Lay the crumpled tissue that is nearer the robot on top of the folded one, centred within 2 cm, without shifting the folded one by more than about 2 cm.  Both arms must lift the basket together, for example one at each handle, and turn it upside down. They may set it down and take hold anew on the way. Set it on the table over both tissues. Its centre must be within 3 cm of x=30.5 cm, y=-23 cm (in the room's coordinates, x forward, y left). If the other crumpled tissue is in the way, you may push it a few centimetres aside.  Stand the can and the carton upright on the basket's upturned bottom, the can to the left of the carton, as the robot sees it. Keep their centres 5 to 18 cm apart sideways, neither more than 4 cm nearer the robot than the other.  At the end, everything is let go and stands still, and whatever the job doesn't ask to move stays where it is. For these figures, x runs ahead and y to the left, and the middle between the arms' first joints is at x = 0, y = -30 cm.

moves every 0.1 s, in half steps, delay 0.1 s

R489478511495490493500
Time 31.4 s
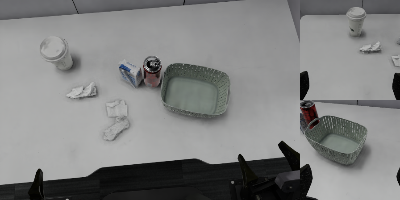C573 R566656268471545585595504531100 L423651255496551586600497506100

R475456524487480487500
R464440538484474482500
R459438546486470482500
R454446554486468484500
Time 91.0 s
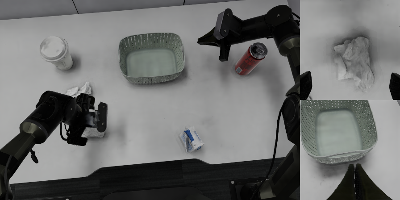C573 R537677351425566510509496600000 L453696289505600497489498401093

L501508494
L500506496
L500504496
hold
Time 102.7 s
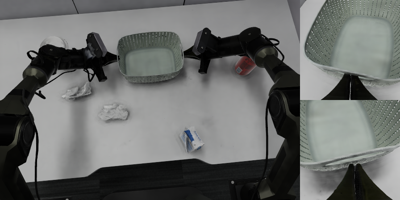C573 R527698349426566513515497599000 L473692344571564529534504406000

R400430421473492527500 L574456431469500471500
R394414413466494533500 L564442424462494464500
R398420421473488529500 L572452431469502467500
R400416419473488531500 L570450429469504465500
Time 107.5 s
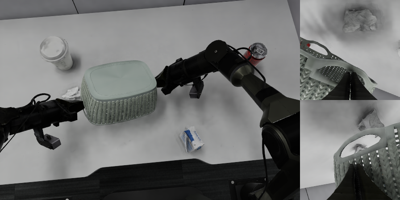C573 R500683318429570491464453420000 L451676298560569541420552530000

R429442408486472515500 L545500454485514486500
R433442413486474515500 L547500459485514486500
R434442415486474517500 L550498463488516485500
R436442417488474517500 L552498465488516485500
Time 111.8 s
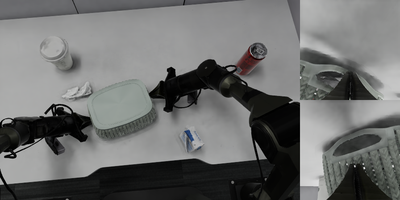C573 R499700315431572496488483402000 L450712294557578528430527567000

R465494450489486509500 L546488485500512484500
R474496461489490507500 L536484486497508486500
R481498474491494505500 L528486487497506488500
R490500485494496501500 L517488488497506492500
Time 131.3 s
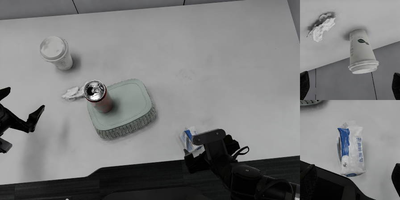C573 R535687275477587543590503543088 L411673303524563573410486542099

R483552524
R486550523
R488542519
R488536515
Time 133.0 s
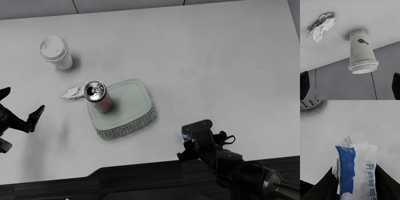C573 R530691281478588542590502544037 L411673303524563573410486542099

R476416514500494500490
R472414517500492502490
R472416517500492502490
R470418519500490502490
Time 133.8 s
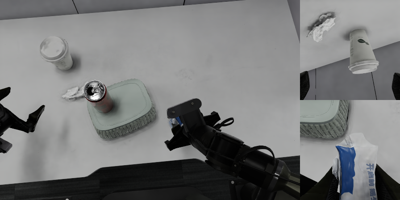C573 R518669288473588539584502554037 L411673303524563573410486542099

R436476536498482500490
R434482537500482500490
R432482539500480502490
R431480541500480502490
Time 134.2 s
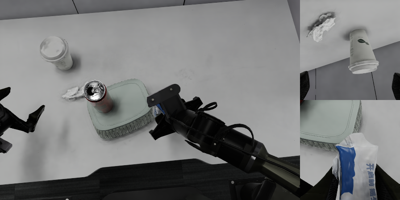C573 R507667295471589535578501562037 L411673303524563573410486542099

R429478541502480502490
R434478537502482502490
R445480530500484502490
R457482524500488502490
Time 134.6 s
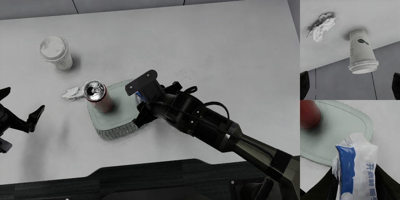C573 R495666302467589532571501570037 L411673303524563573410486542099

R472484513500492502490
R479484510500492502490
R481484510500494502490
R481484510500494502490
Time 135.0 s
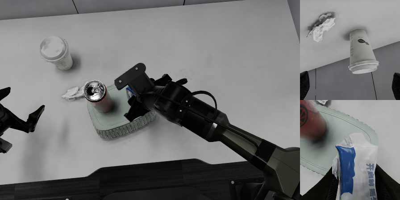C573 R491666305466589531568501573037 L411673303524563573410486542099

R481484508500494504490
R483484508500494504490
R485484507
R485482507500496502490
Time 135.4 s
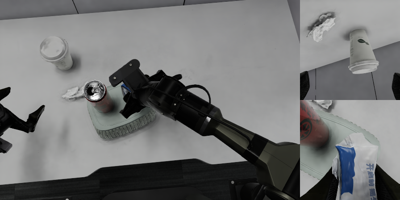C573 R488666307465589529566501575037 L411673303524563573410486542099

R487482507
R492484503
R496484500
R500484498
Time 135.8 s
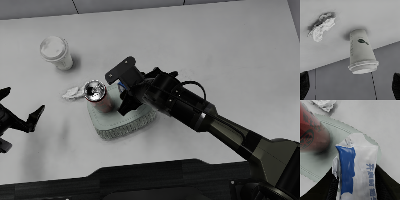C573 R486666308465589529566501576037 L411673303524563573410486542099

R500484498
R500484498
R500484498
R500484498
R500486498
R500490498
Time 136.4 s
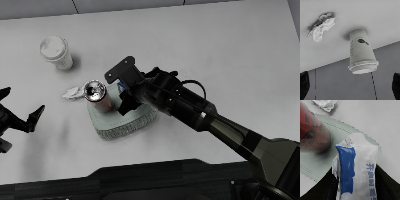C573 R486665308465589528565502576037 L411673303524563573410486542099

R500492500
R500492500
R500496500
hold
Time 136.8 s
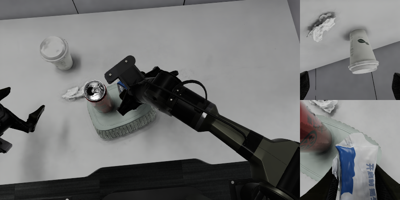C573 R486664307464589529565502576037 L411673303524563573410486542099

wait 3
R498514500
R498528500
R496534500
R496534502
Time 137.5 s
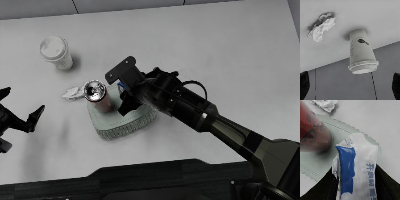C573 R486667307464589529565502576037 L411673303524563573410486542099

R496528502
R496524502
R498520502500500500528
R498516502500500500528
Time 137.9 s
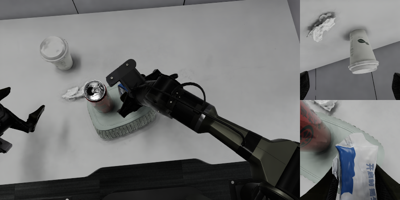C573 R486669307463588529565502576049 L411673303524563573410486542099

R498514502498500500524
R498512502498500500506
R498512502
R498512500
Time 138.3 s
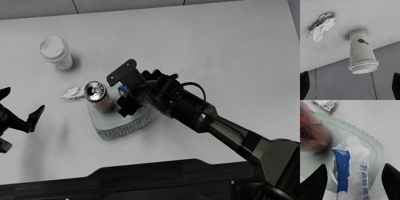C573 R486669307463588529565503576064 L411673303524563573410486542099

R498512500
R507490493
R516466486
R524448482
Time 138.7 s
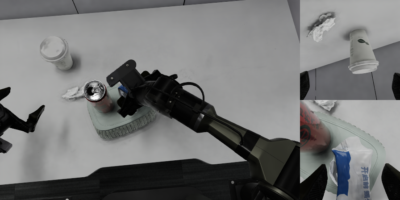C573 R486669307464589528565503576064 L411673303524563573410486542099

R530432481502500500500
R533426491504504504507
R536426500505506507507
R541430514507510509513
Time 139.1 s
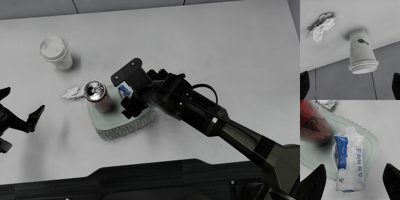C573 R491659306463588530566503575072 L411673303524563573410486542099

R546432523509512511511
R549436529511514513516
R551438531511514513511
R551442531511514513516
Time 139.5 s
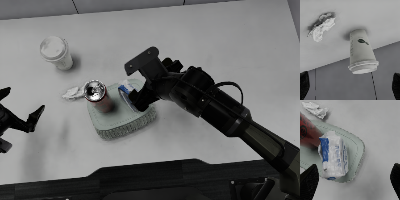C573 R498651310460584537571503570089 L411673303524563573410486542099

R551444529513514513511
R534458518509510511506
R517474508505506507500
R506484501
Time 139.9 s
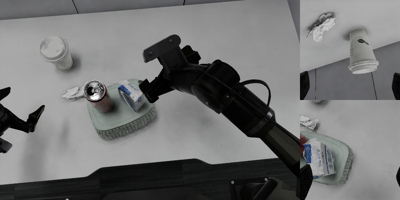C573 R504646314458580543575504566099 L411673303524563573410486542099

R502490498
R502490498
R502488498
R502490498
R502492498
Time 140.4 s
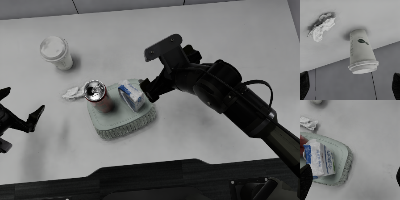C573 R504645314458580543575504566099 L411673303524563573410486542099

R500496498
hold
hold
hold
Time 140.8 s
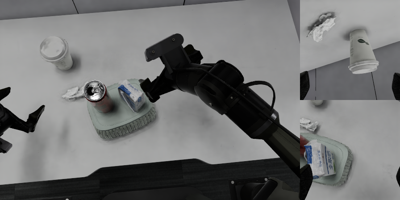C573 R504644314458580543576504565099 L411673303524563573410486542099

hold
hold
hold
hold
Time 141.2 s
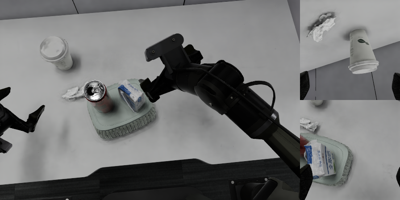C573 R504644314458580543576504565099 L411673303524563573410486542099

hold
hold
hold
hold
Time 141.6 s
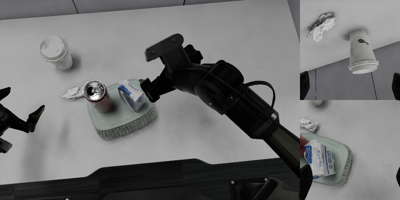C573 R504644314458580543576504565099 L411673303524563573410486542099

hold
hold
hold
hold
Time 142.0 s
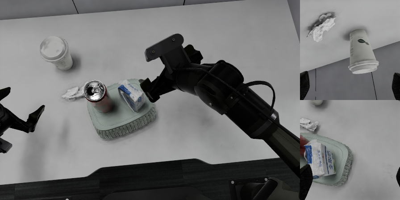C573 R504644314458580543576504565099 L411673303524563573410486542099

done
